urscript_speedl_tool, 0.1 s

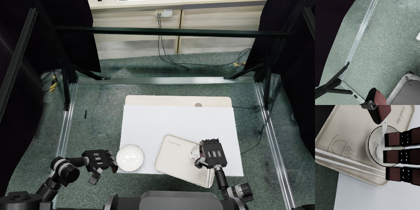R 254 1401 424, -81 44 39, 57 47 67, 39, tips -25 92 160, -33 129 158, -39 152 136, -35 172 110. L -357 1379 303, 40 63 -67, 9 -75 -65, 117, tips -33 -92 163, 54 -217 211, 49 -243 185, 47 -261 153. Camera 1524, 0 87 49, 100 0 0

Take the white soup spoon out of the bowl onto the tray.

speedl(in_tool([0.032, -0.005, 0.037, 0.05, -0.05, -0.26]), a=5) # right
rq_move(172) # right
set_thumb([0.000, 0.000, 0.000]) # right
set_index([0.000, 0.000, 0.000]) # right
set_middle([0.000, 0.000, 0.000]) # right
set_ring([0.000, 0.000, 0.000]) # right
speedl(in_tool([0.000, 0.000, 0.000, 0.00, 0.00, 0.00]), a=5) # left
rq_move(10) # left
set_thumb([0.000, 0.000, 0.000]) # left
set_index([0.000, 0.000, 0.000]) # left
set_middle([0.000, 0.000, 0.000]) # left
set_ring([0.000, 0.000, 0.000]) # left
